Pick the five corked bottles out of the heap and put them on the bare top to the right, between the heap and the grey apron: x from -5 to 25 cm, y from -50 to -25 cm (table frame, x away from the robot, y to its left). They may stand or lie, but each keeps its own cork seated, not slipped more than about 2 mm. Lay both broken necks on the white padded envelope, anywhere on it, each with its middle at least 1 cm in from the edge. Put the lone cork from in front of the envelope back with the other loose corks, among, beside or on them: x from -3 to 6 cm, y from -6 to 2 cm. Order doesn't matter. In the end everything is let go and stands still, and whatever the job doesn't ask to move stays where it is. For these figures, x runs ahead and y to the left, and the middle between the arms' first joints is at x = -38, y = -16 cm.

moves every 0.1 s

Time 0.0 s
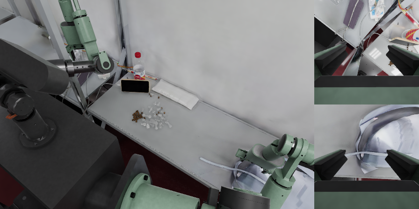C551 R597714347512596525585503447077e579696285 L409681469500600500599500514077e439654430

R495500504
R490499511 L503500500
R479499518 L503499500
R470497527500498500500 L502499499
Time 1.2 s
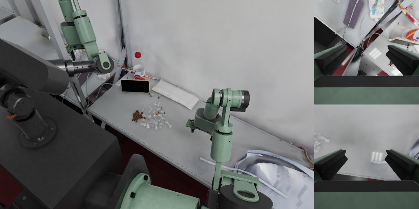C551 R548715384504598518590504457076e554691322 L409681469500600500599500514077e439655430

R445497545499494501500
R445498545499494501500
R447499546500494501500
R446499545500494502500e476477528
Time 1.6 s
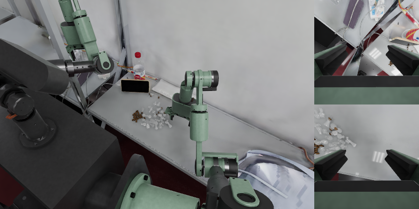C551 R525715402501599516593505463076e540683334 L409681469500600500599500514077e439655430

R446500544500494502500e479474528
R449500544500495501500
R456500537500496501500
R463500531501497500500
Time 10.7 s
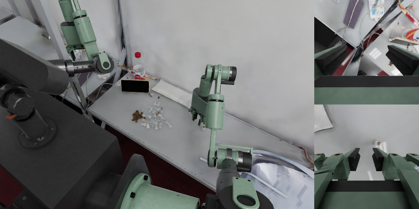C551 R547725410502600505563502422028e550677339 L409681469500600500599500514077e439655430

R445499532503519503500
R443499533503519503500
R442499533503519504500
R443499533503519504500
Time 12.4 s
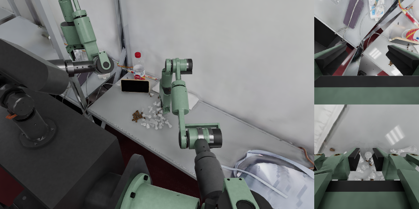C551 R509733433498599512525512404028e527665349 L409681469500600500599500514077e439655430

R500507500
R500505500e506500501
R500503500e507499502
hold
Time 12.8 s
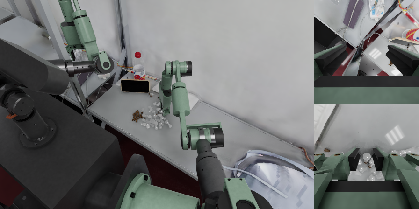C551 R509736433497599511525512404028e528666349 L409681469500600500599500514077e439655430

hold
hold
hold
R500500500500500500495
R500499500500500500495
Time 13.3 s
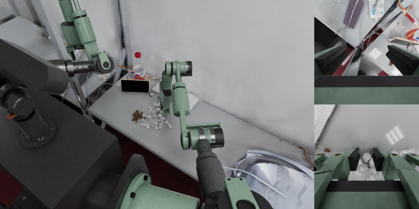C551 R509736433497599511525512404026e529666349 L409681469500600500599500514077e439655430

R500499500500500500495
R500499500500500500494
R500500500500500500494
R500500499500500500494
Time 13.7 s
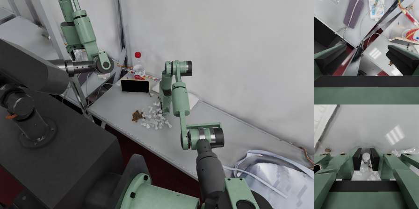C551 R509736433497599512525512404018e529665349 L409681469500600500599500514077e439655430

R500500499500500500494
R500500500499500500495
R500499500500500500494
R500500500500500500495
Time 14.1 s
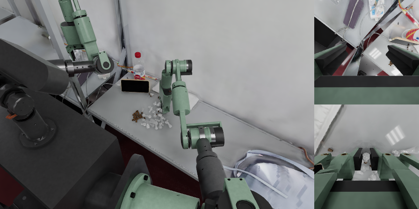C551 R509735433497599512525512404016e529665349 L409681469500600500599500514077e439655430

R500500500500500500495
R500500500500500500507
R500497500
R500493500
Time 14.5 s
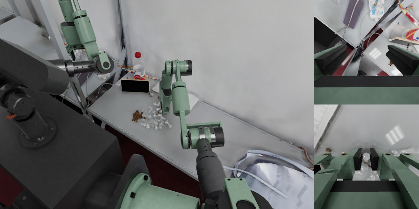C551 R509735433497599511525512404016e529665349 L409681469500600500599500514077e439655430

R500488500
R500484500
R507480494
R514479489500498500500
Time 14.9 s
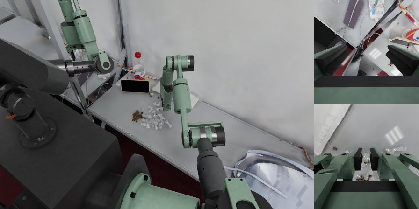C551 R511727432498599512526512404016e531666349 L409681469500600500599500514077e439655430

R528488477500494500500
R540497465500491500500
R546502460499490500500e542530475
R547502459499489500500e545525474
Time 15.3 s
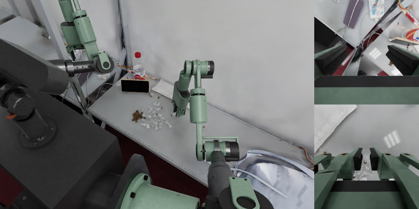C551 R528724418496599511539512409016e544675341 L409681469500600500599500514077e439655430

R548502459500489499500
R548502459500489500500
R545504462500490500500
R543505463500491500500
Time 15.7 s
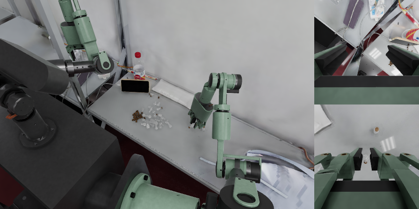C551 R548725401494599511554512417016e560683329 L409681469500600500599500514077e439655430

R529513474499495500500
R517520486500498500500
R507519494
R502516498
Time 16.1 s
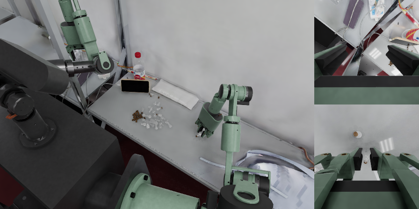C551 R554732396494599510557512419016e566688322 L409681469500600500599500514077e439655430

R500511499
R500507499
R500503500
hold
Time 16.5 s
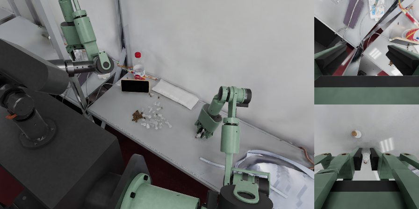C551 R554734396493599510557512419016e565689321 L409681469500600500599500514077e439655430

hold
hold
R500501500499500500514
R500500500500500500509
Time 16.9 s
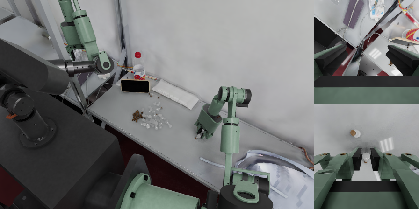C551 R554735395493599510557512419022e565688321 L409681469500600500599500514077e439655430

R500497500500500500506
R500496499
R500491500
R500488500
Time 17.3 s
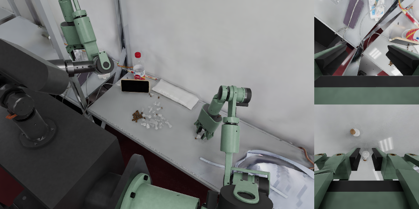C551 R554733395493599509558511419025e565688322 L409681469500600500599500514077e439655430

R494481506501499499500
R488475511
R472482523503495496500
R459491535506491493500
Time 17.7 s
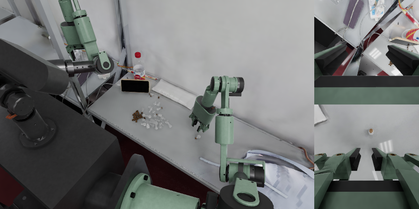C551 R546725402497599513562512423025e560684329 L409681469500600500599500514077e439655430

R452497539507490492500
R452499540506490492500
R450499540506490492500
R451498540506490491500
